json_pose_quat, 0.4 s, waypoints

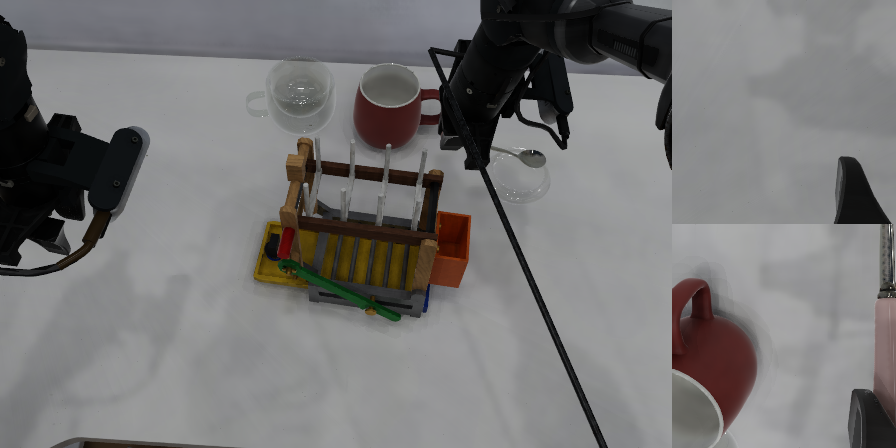R 485 -124 138, 18 14 -97, -98 -6 -19, 12. L 310 254 188, 0 5 -100, -100 9 0, 29. Camera 8 -16 694, 54 3 -84, 5 -100 0
{"right": {"position": [0.485, -0.124, 0.138], "rotation": [0.112, -0.728, 0.676, -0.021], "gripper": 0.012}, "left": {"position": [0.310, 0.254, 0.188], "rotation": [0.019, -0.674, 0.738, 0.019], "gripper": 0.029}}

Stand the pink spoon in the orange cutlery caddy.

{"right": {"position": [0.429, -0.119, 0.246], "rotation": [0.282, -0.639, 0.701, 0.144], "gripper": 0.000}, "left": {"gripper": 0.030}}
